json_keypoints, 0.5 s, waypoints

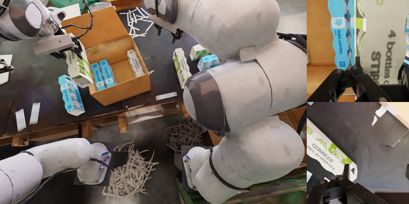R 621 -96 278, 2 10 -100, 50 86 9, 88. L 454 358 315, 1 0 -100, -41 91 -1, 52. Camera 43 -70 825, 35 5 -94, 4 -100 -4
{"right": {"points": [619.2, -107.5, 397.8, 594.1, -142.4, 273.5, 648.2, -49.5, 283.3]}, "left": {"points": [453.6, 358.1, 435.2, 439.3, 390.7, 315.0, 469.0, 324.6, 315.4]}}

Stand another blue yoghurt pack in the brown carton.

{"right": {"points": [637.8, -325.1, 381.5, 592.8, -351.9, 260.7, 683.8, -293.1, 262.4]}, "left": {"points": [454.0, 360.9, 430.7, 447.2, 375.9, 310.7, 461.1, 345.6, 310.7]}}
